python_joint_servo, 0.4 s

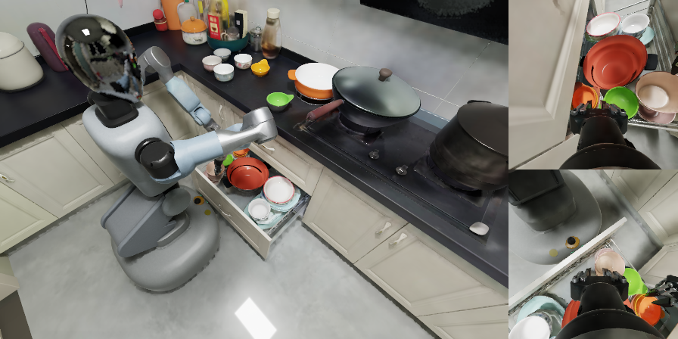R joints -143 -70 72 108 23 -14 -25, 294 -5 268, -9 26 -96, 60 78 15, 35. L joints 145 58 -66 -94 -59 9 -4, 493 86 251, 33 -39 -86, -94 -8 -33, 25. Camera -108 -725 1334, 43 43 -79, 72 -70 1
right.servo_j([-2.502, -1.219, 1.258, 1.881, 0.399, -0.242, -0.438])
right.gripper.move(0.035)
left.servo_j([2.531, 1.015, -1.153, -1.640, -1.028, 0.165, -0.063])
left.gripper.move(0.025)

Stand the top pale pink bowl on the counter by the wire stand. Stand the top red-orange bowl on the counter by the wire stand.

right.servo_j([-2.569, -1.254, 1.249, 1.825, 0.387, -0.247, -0.411])
right.gripper.move(0.034)
left.servo_j([2.589, 1.062, -1.168, -1.560, -1.038, 0.147, -0.060])
left.gripper.move(0.024)
